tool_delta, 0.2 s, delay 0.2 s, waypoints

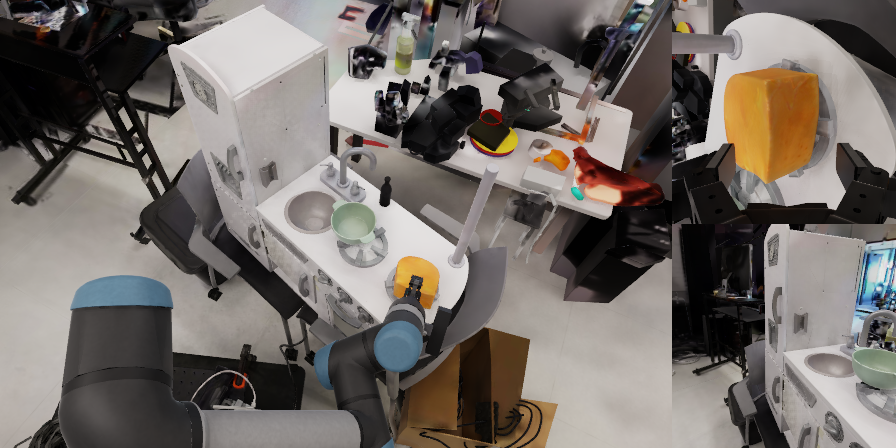R 160 934 458, 22 72 66, -25 69 -67, 68. Camera 1304, -1 81 58, 100 1 0

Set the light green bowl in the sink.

R485488487481496503500
